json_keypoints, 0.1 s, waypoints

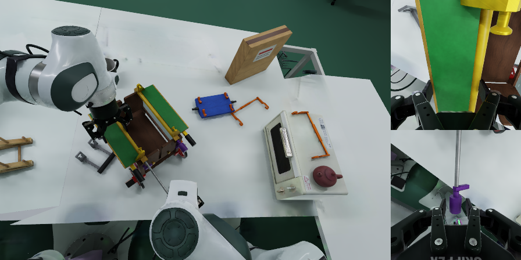R 176 -77 214, 11 -17 -98, 63 -75 20, 39. L 425 152 224, -25 -13 -96, 62 -79 -5, 72. Camera 150 11 868, 43 -18 -89, -2 -98 19
{"right": {"points": [162.2, -56.8, 331.3, 157.0, -54.7, 207.8, 194.3, -99.3, 219.7]}, "left": {"points": [454.3, 167.5, 339.5, 453.1, 115.7, 221.9, 396.2, 188.1, 226.7]}}

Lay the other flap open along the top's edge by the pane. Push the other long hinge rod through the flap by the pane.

{"right": {"points": [160.1, -59.0, 331.3, 159.4, -56.4, 207.6, 195.5, -102.4, 221.0]}, "left": {"points": [452.9, 167.3, 339.5, 440.4, 131.5, 222.7, 408.2, 171.9, 225.2]}}
